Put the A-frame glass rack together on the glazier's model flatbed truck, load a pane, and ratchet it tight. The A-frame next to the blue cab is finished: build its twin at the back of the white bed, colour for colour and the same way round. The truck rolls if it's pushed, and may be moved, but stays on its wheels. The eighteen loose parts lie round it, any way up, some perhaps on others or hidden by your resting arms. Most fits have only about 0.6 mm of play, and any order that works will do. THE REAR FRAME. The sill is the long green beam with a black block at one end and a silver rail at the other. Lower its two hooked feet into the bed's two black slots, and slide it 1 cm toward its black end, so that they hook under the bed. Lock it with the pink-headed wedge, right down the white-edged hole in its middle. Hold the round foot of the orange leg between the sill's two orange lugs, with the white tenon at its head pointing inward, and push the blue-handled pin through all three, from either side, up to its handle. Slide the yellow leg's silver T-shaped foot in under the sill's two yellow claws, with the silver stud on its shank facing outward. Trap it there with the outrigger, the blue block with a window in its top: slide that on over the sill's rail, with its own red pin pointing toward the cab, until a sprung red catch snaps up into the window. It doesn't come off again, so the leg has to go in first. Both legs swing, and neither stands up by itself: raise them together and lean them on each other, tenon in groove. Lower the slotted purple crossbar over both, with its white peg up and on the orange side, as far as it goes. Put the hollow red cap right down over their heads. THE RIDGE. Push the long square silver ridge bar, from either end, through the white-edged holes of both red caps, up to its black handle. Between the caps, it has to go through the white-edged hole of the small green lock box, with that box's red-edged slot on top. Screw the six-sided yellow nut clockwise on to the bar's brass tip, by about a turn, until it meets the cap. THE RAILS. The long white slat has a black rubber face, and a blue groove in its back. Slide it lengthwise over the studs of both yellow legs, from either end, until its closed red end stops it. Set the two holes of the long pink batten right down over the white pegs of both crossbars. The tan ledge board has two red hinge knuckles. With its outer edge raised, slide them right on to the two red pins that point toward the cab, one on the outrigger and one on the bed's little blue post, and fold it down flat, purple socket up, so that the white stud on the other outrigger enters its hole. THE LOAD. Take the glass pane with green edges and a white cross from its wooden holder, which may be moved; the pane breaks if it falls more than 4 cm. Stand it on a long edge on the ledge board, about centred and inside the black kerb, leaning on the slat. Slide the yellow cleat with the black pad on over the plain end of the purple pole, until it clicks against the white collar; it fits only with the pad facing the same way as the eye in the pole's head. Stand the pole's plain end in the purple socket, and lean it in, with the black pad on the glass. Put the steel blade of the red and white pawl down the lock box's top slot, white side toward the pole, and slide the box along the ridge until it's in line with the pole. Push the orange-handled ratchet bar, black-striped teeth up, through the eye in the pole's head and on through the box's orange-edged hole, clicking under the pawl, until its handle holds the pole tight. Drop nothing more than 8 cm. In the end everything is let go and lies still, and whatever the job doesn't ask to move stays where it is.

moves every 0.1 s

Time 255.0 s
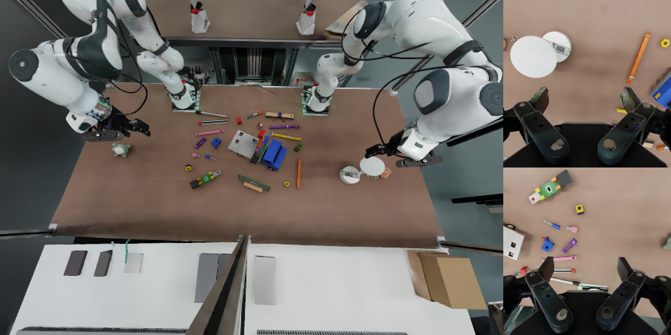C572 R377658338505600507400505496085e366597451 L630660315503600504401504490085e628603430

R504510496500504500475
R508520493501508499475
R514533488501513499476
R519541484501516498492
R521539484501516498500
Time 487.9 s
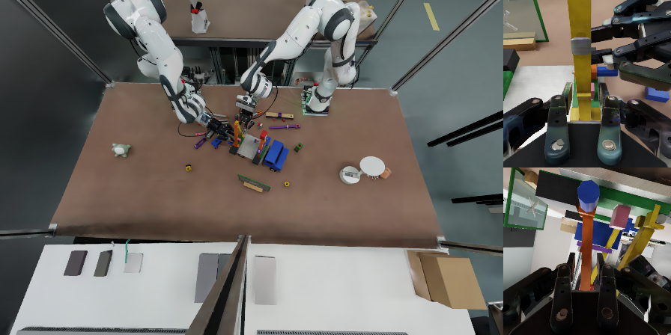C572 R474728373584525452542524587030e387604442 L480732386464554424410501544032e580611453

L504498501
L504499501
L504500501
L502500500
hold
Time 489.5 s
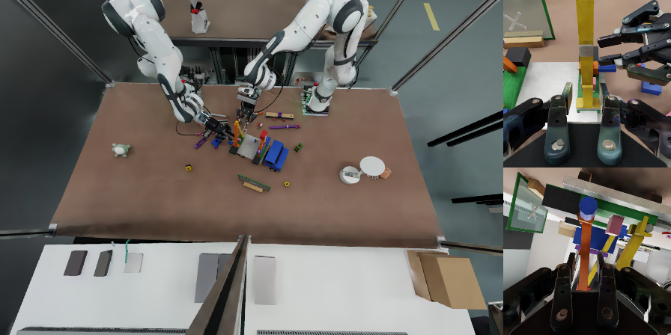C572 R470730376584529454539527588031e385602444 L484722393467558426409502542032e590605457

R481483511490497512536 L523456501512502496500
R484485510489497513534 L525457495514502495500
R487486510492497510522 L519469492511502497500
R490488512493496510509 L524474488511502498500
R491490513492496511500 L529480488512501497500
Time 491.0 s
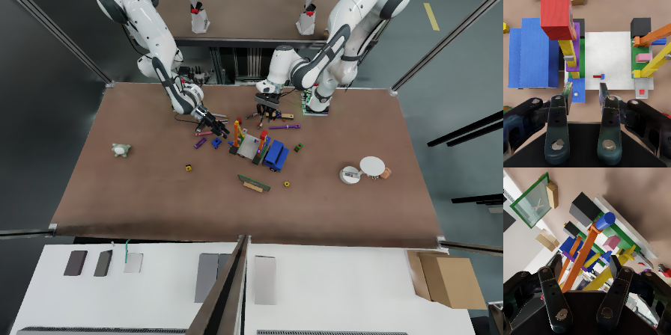C572 R463728378574550455507561579066e379598455 L519700383483590461410502543032e626595460

R496489508493495510500 L529482484508500498500
R495489508492494511500 L531482485509500497500
R495490508491493512500 L535480482511500496500
R496489507493494509500 L525481482507500498500
R496489507493494510500 L525478479507500498500
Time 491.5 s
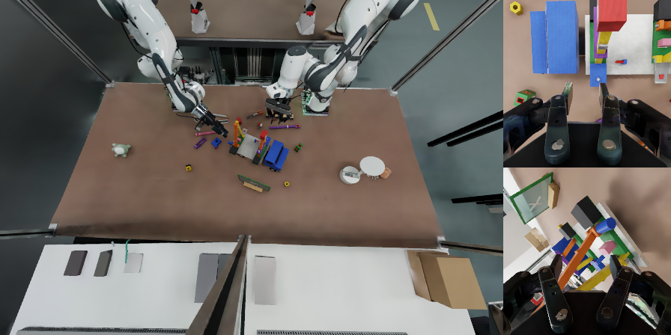C572 R461728379571556456493567574066e379597457 L533697379488596474410501544032e634595460

R495489507493493511500 L527478478507500498500
R495489508492492512500 L532476476508500497500
R497488507493494509500 L524478477505499498500
R497489507493493509500 L525477475
R495490508493492511500 L528477475
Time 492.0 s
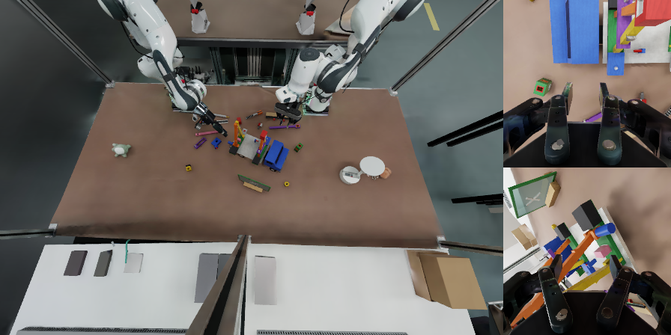C572 R460728379567561458478570567066e379597458 L545692375492598483410500544032e639595460

R494490508492492512500 L534476473
R496489507493494509500 L529478475
R496489507493493509500 L534477472497499501500
R495489508493492510500 L537477471496499500500
R494489508492491512500 L543476469496499500500
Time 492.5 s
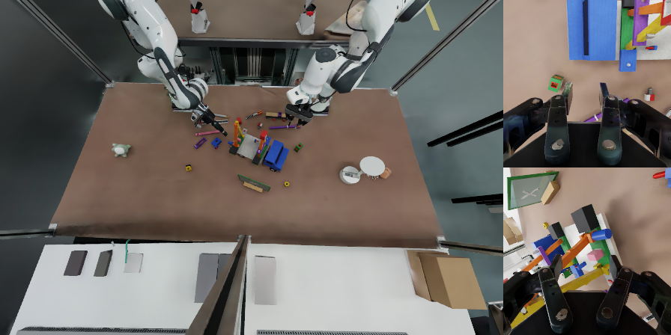C572 R458728380562567459462571559066e379597458 L555688370491599486410498545032e645596461

R496489507494493509500 L536479472495499500500
R497489507493492509500 L538478471495499500500
R496490508493491510500 L540478471495499499500
R494490508492490511500 L545477469495499499500
R493491508491488514500 L548476467495498499500
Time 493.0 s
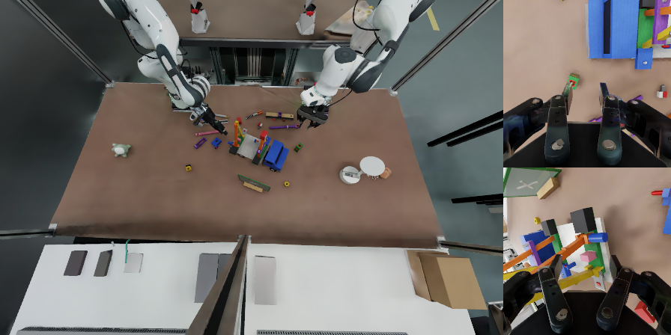C572 R457728381558572461447569549066e379597459 L568684365491599486411498545032e652598463

R493491508490485515500 L550475466495498499500
R493492508489484517500 L546476468495498499500
R493493509489483517500 L541478470495498499500
R493494509490482517500 L534481472495498499500
R493496509490481517500 L530484474495498498500
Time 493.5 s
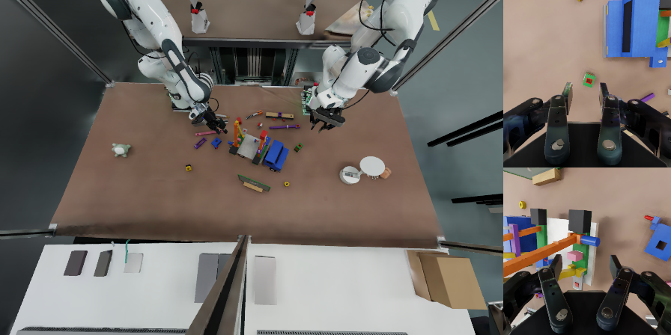C572 R454727381550579463424560525066e380597460 L581680359489598486411496545032e658600466

R493498510491482516500 L523486477495498498500
R492501512492483516500 L517487480495498497500
R490505513493483516500 L513487481495498497500
R489507515494483516500 L512487482495498497500
R489508515494482516500 L511487482495498498500
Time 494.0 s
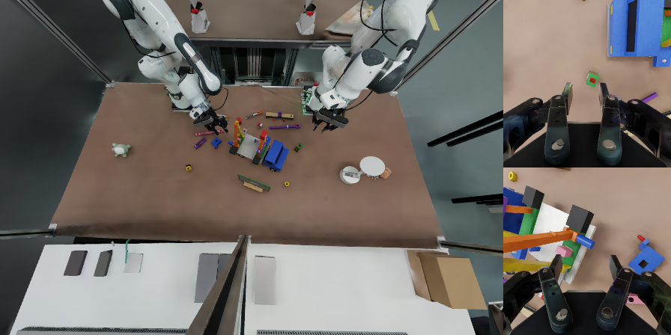C572 R453727381543583465411545499066e381597461 L583680358489598486411496545032e658600466

R487508515494483515500 L511487482495498498500
R486507515494483515500 L510488484496498498500
R485505513494482514500 L507492489497498499500
R483504512494482514500 L503497494
R481502510494481514500 L501501498
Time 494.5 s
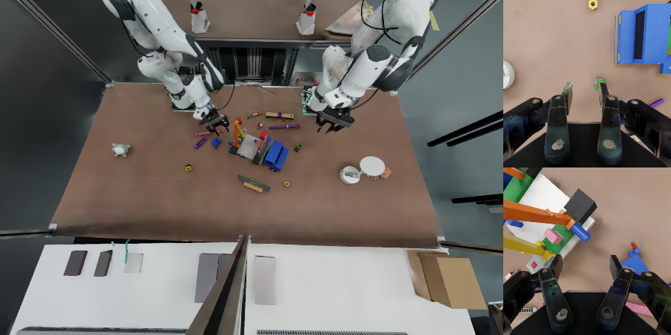C572 R454731383535589469408526471066e381597461 L586677354491598482410500544032e658600466

R479501509494481514500 L499502500
R479500509495481514500 L499502500
R479499508495481514500 L499502500
R480499508495481514500 L499502500
R481500508494481514500 L499502500
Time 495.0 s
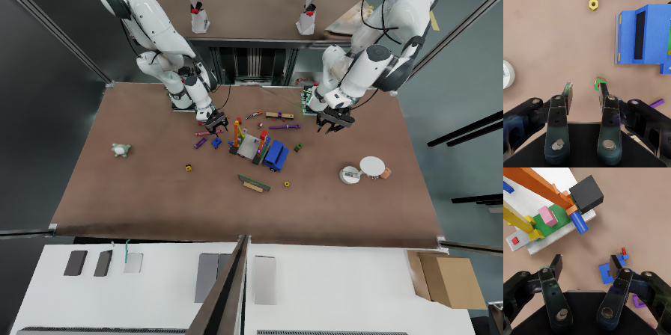C572 R451734384528592473419507442066e379597461 L586677354491598482410500544032e658600466

R482501507494481514500 L499502500
R482501507494481515500 L499502500
R482502506495481515500 L499502500
R482501504495480515500 L499502500
R484500502495479514500 L499502500
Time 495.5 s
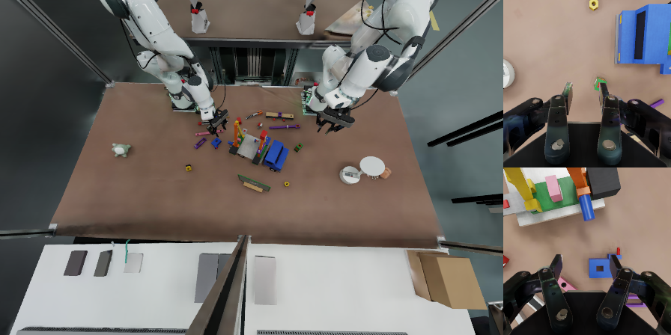C572 R448737387520595475439493421066e379597461 L586677354491598482410500544032e658600466

R486499500495478514500 L499502500
R487499499495477514500
R489500498496477514500
R489500498496477514500
R491501499497477514500 L498499499
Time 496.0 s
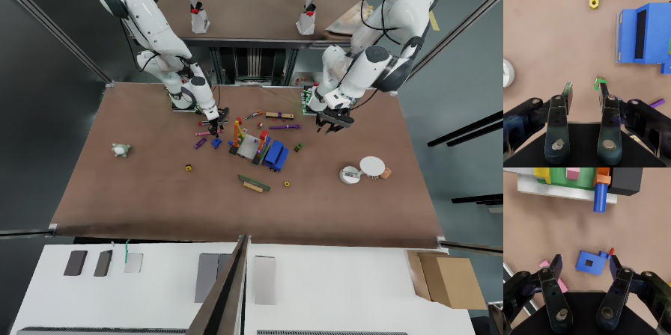C572 R445739388512596476467481407066e379597461 L587677354492598482410500544032e658600466

R492503499498477513500 L498499499
R493504500499476513500 L498499499
R494506500499476512500 L498499499
R495507500500476512500
R496509501501476512500
